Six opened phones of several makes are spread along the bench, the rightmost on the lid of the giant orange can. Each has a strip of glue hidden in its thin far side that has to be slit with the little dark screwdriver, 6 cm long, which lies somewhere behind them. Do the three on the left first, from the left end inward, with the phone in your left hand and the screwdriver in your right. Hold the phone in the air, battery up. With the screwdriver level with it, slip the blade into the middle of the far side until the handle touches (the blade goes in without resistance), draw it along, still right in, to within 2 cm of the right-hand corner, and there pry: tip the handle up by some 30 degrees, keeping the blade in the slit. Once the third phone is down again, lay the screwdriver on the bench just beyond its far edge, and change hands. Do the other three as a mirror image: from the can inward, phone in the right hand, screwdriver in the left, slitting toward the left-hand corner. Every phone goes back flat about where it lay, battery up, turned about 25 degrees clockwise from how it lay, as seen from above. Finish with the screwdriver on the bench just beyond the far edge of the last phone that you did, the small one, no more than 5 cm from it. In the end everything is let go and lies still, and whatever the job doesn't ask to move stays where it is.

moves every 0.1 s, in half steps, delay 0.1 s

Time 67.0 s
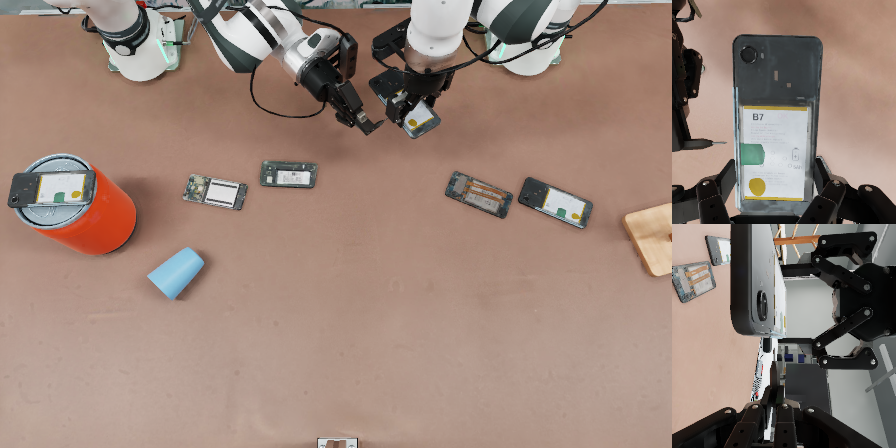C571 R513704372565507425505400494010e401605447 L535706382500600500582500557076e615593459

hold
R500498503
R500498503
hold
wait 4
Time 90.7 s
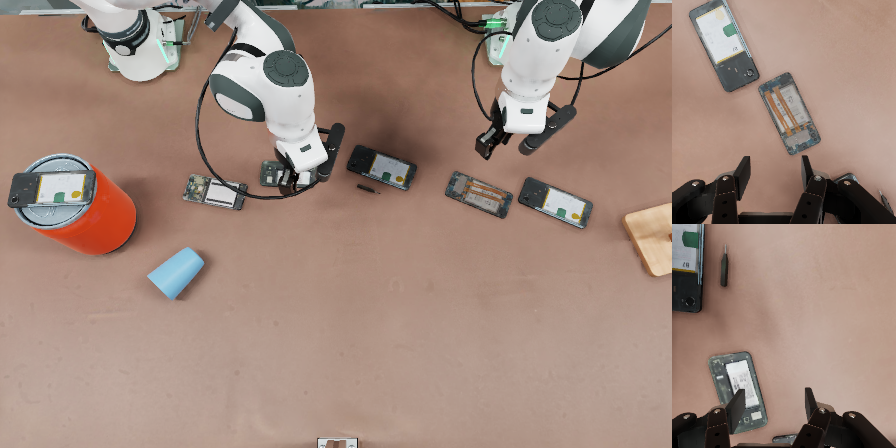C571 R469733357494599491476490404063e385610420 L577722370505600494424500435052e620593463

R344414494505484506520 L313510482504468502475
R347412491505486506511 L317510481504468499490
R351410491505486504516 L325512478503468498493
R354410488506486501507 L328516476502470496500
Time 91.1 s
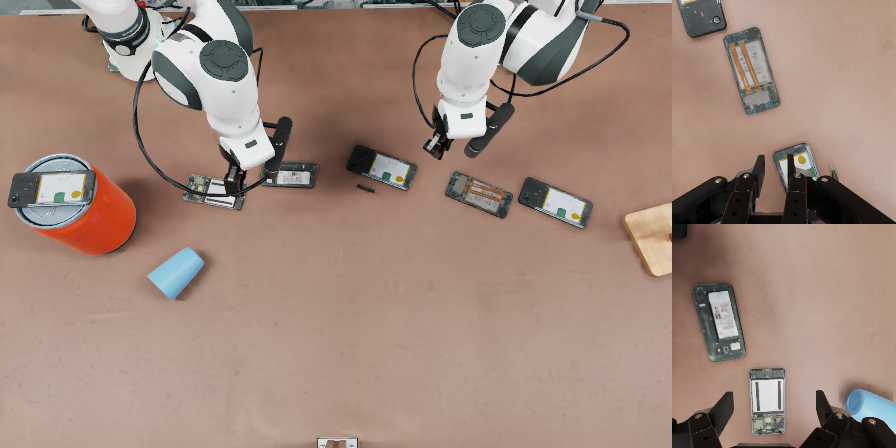C571 R442722354488599492483490402083e376600433 L549722369504600496436499423025e612595450

R358410486506486498506 L341538476502470499500
R357410482505486496500 L352560478502468499500
R359412480505486494500 L376592480502470499500
R362414478506486491500 L394614481500472497500
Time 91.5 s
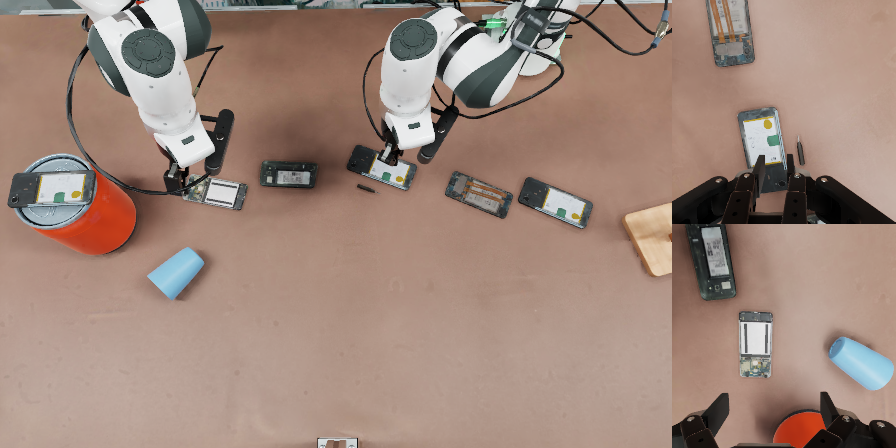C571 R416711351484599495488493401089e371595447 L525727367504600498450500413025e602601436

R362424478506486488500 L417622482499478498500
R362434475506486488500 L436620480497482500500
R361452474505486486500 L459600481497490500500
R361464471505486484500 L474578482494496499500
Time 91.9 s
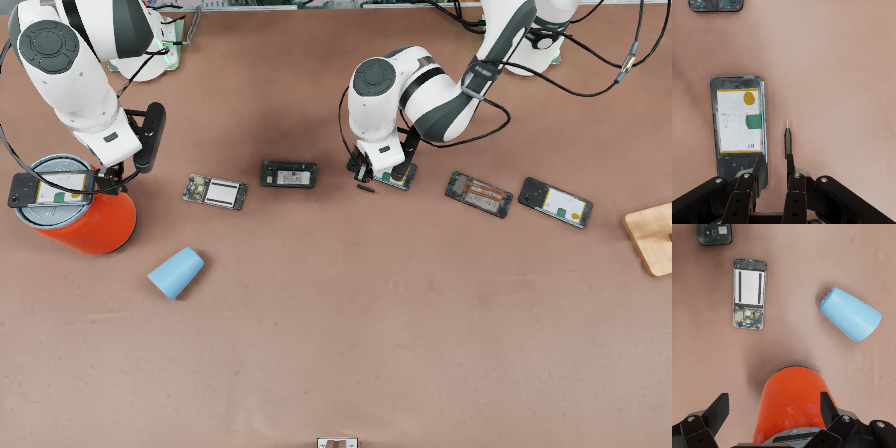C571 R389701348484599498492497400089e367593456 L514746367504600501461502408025e592611423

R360474469505486479500 L485548484494498499500
R358478466503486478500 L488526487492500499500
R364480464501486477500 L490508490492500499500
R369482460499486478500 L491498492492502499500
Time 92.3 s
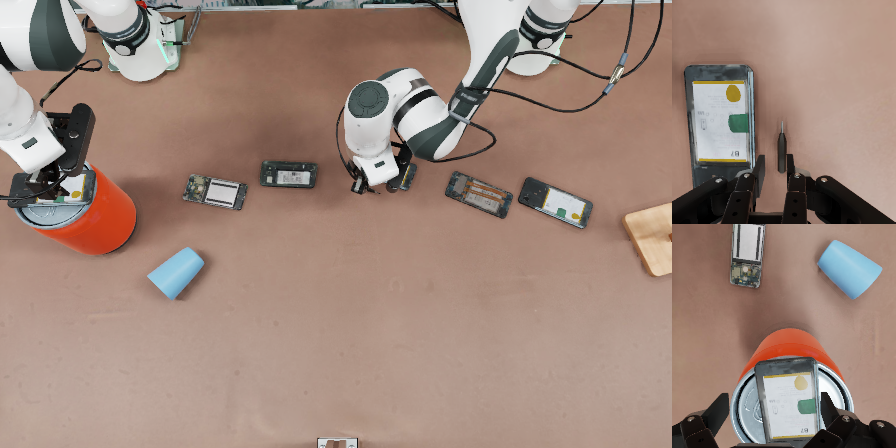C571 R363699346489599501496501400089e363593458 L512755366504600502463503407025e588617418

R399496461497486480500 L491494492492502499500
R425510459496486481500 L492494493492502499500
R462526459496488485500 L494494492493502498500
R489540458494490489500 L494496492493502498500
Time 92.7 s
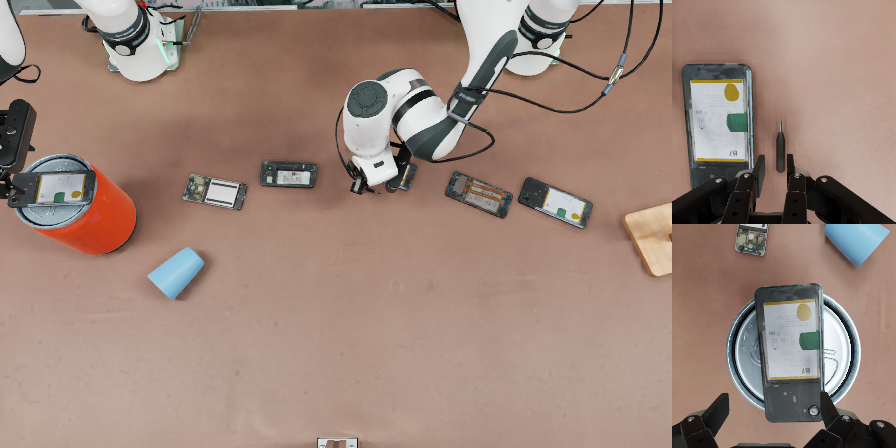C571 R342700347496600503500503400089e360593457 L512755365504600501463502407025e587617419

R507542460494492489500 L494496495
R515536464494494492500 L496496498
R515520464494494492500
R514508462494494492500
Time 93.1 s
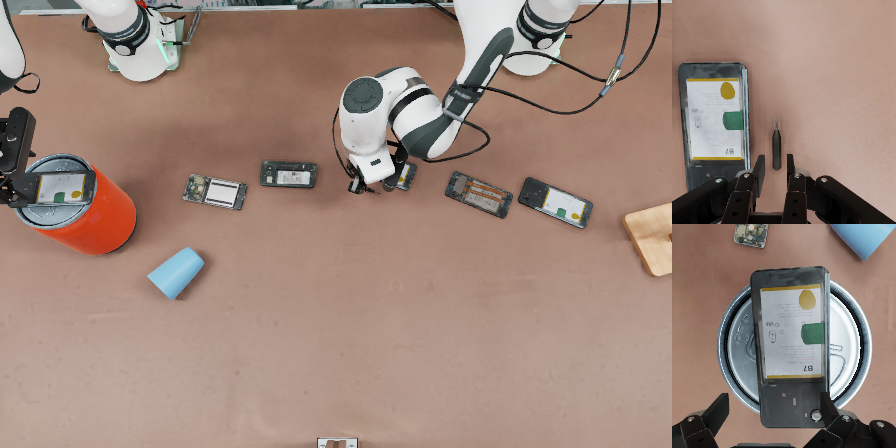C571 R341706347497600503501503400089e359593454 L511755365505600498462501407025e586617419

R513500460494494492500
R515498459492494493500
R515498459492494493500
R515498459492494493500
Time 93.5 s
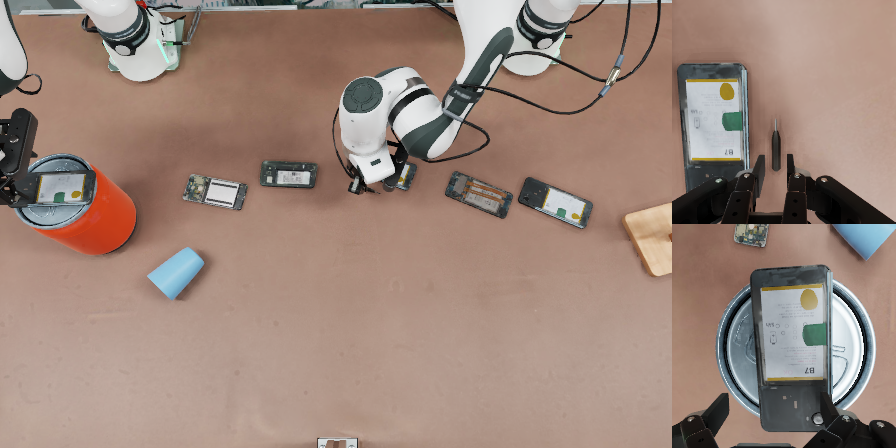C571 R341707347497600503501503400089e359593454 L511755365505600498462500407025e586617419

R512498466495496494500
R510498473498498494500
R505498479
R500498487
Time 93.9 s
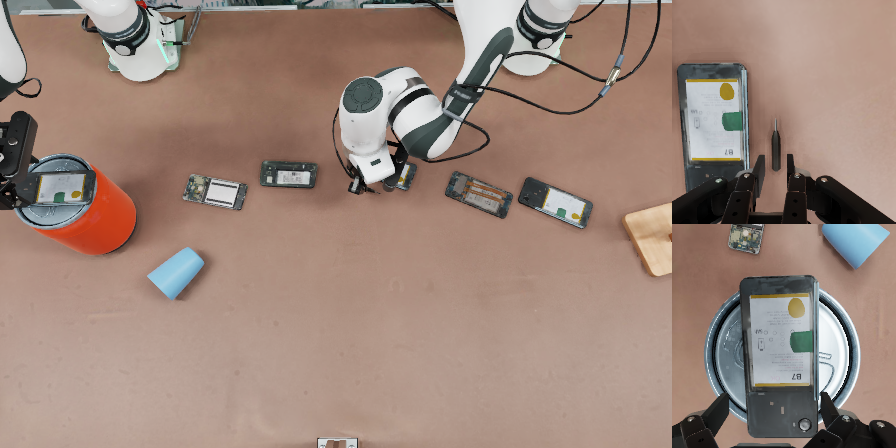C571 R343707343500600500503500400089e359593452 L511755365505600498462500407025e586617419

R498498494
hold
R501498504
R502498506
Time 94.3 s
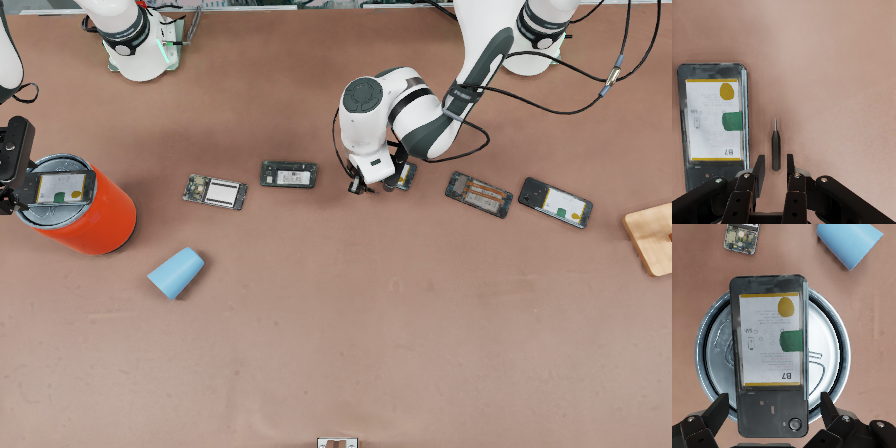C571 R343707341500600500503500400089e358593451 L511755365505600498462500407025e586617419

R500498507
R500498507
R500498507
R500498507
R502498506
R501496504
R501496504
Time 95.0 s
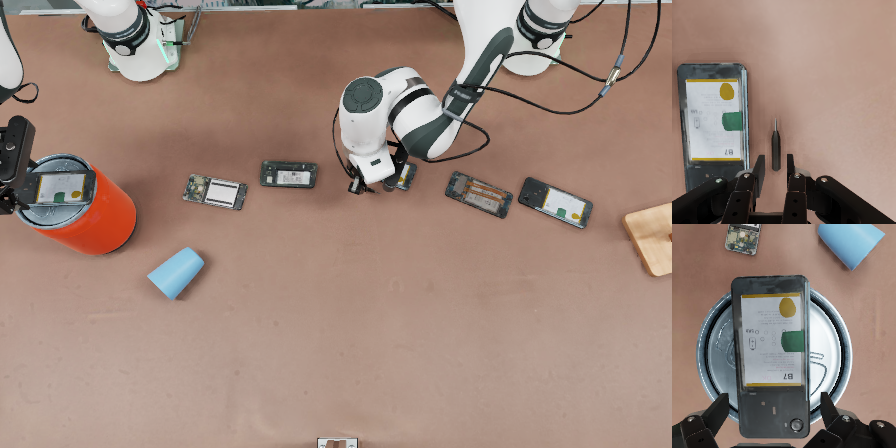C571 R343707342500600501503501400089e358593451 L511755365505600498462500407025e586617419

R500496503
R500496503
R500496503
R500496503
R501498502 L501502502
R501502502 L500506503
R504508502 L497512502
R504516502 L494518505
R504520502 L494524505
R502526503 L492530506
R502528503 L492534506
R500528500 L491536504
R500524497 L492536503
